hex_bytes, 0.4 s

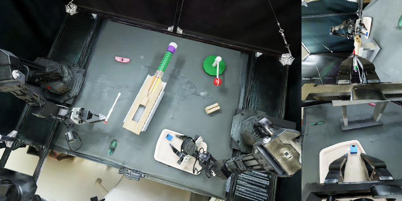R 107 917 46, -67 52 53, 61 -1 79, 40. L -190 793 132, 99 1 -17, -1 100 2, 4. Camera 936, 0 97 25, 100 0 0

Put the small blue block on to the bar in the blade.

7FC7FF8568008008005E67F47FF7FE7FF7F27FDFFF
